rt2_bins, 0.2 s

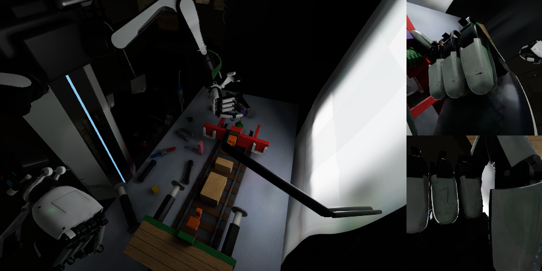R 355 -359 231, 20 0 -98, -97 -13 -20, 0, tips 39 80 63, 39 56 67, 23 74 8, 39 72 -5, 53 72 -17. L 473 289 174, 79 1 -62, 9 -99 10, 16, tips 32 -94 69, 31 -51 72, 20 -74 9, 32 -73 -5, 47 -73 -20. Camera 619 -317 679, -32 60 -73, 88 47 0

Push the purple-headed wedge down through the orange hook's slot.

0 128 128 128 128 128 128 255 128 128 128 128 128 128 128 128 128 128 128 128 128 128 128 127 128 120 129 131 115 255 128 128 128 128 128 128 128 128 128 128 128 128 128 128 128
